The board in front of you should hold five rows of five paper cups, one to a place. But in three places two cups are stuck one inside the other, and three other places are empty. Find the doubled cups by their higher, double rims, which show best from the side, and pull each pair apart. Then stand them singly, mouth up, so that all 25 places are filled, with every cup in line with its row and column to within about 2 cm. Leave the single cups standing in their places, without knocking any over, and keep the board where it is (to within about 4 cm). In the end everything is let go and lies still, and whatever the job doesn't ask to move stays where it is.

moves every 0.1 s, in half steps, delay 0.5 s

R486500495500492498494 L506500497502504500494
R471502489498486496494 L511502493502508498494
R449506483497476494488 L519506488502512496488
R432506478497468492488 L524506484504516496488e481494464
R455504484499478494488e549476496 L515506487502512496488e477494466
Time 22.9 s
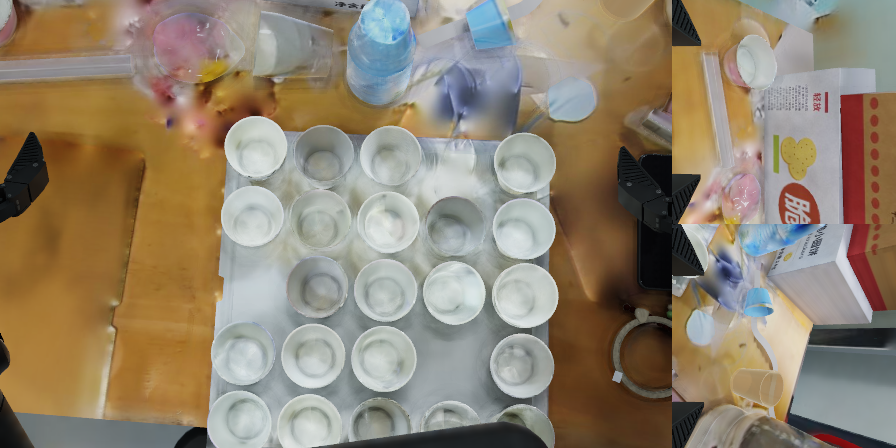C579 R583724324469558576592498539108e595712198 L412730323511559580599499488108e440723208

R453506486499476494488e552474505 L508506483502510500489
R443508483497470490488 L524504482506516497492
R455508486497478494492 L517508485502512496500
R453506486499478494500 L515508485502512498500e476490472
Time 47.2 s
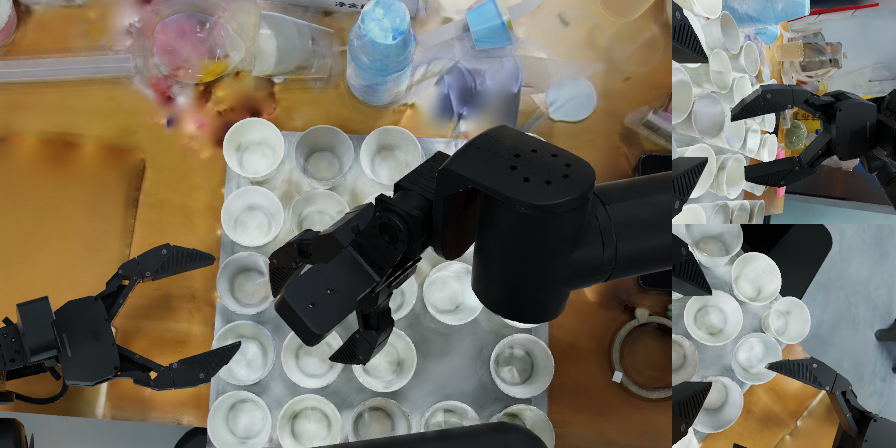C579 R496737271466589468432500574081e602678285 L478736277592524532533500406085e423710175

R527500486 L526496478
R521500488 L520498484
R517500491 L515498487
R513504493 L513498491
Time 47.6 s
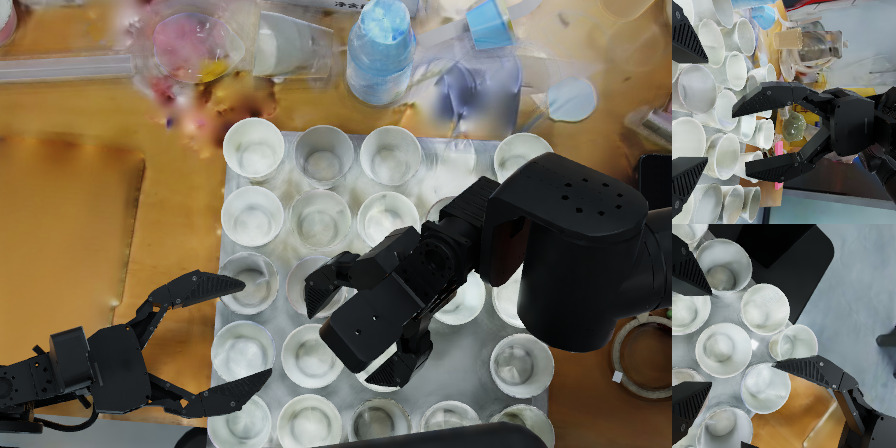C579 R505737266466588468433501574081e610678280 L486735271592524532533500405085e426708169

R508506495 L513498491
R509508493 L511498491
R508508495 L511498491
R510508495 L511500491
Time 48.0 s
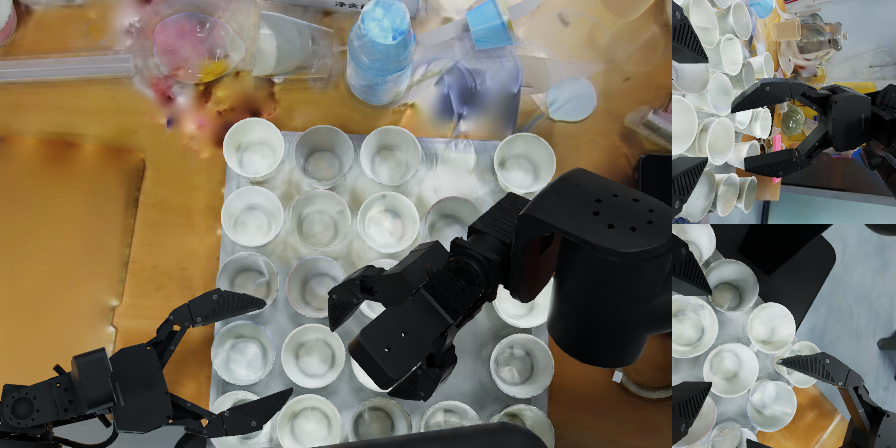C579 R510737263466588468433501574081e616677277 L490735267592524531532500405085e428706165

R507504495 L508498495
R504502496 L504498498
hold
hold
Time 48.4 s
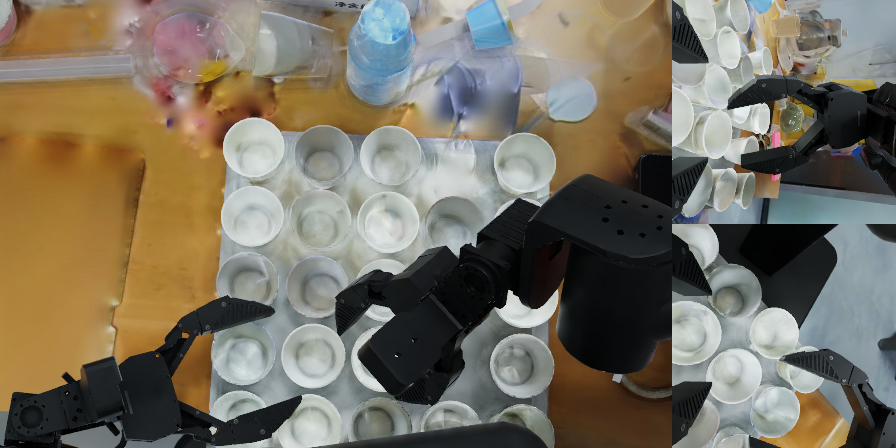C579 R511738262466588468433500574081e618676275 L493735265592524531532500405085e429705164

hold
hold
R502508500
R504516502
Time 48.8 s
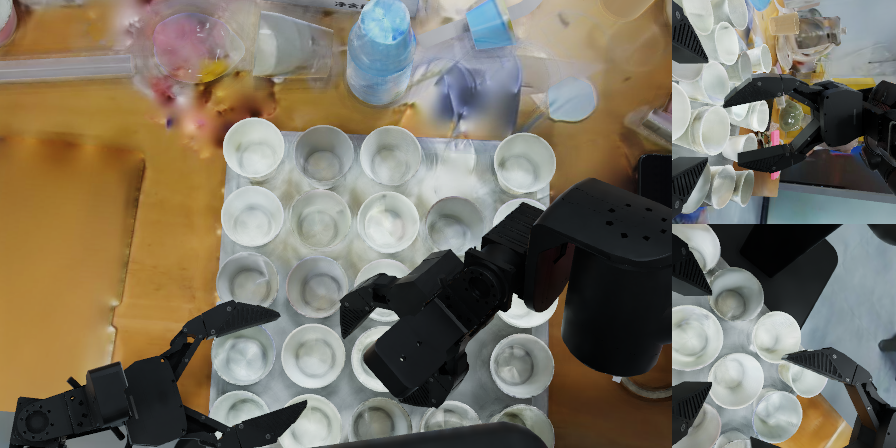C579 R512739262466588468433500574081e619676274 L494735264592524531532500405085e429705163

R506520503
R506518503
R504516502
R502514502
R500514500
R500514500
R500508500
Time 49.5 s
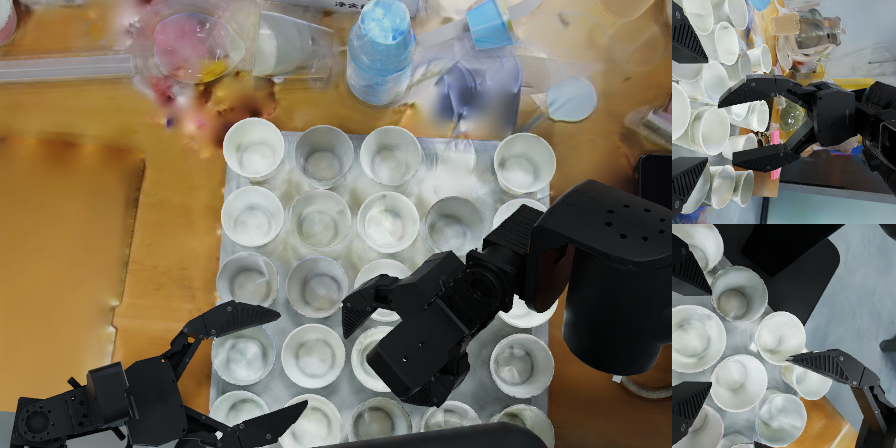C579 R513742262466588468432500574081e620676274 L494735264592524531532500405085e429705163

hold
hold
hold
R500500500500502500494
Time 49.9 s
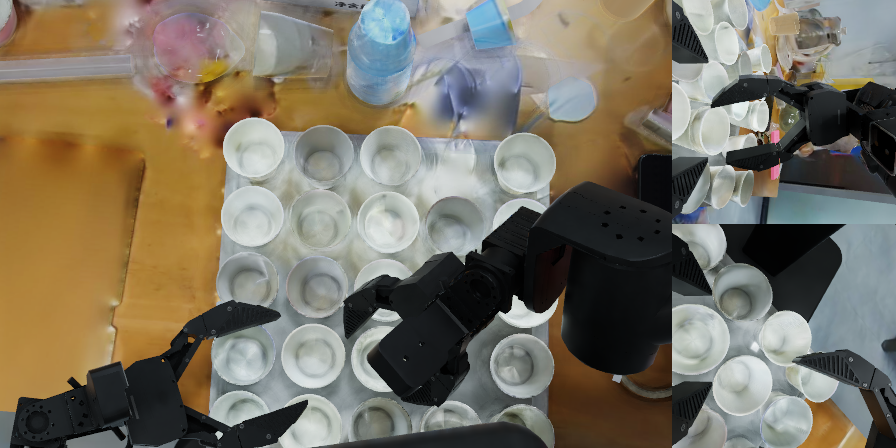C579 R513745262466588468433500574081e620677273 L494735264592524531532500405085e429705163

R500500500500502500494
R500498500500500500488
R500498500500500500488
R500498500500500500488
R500498500500500502491
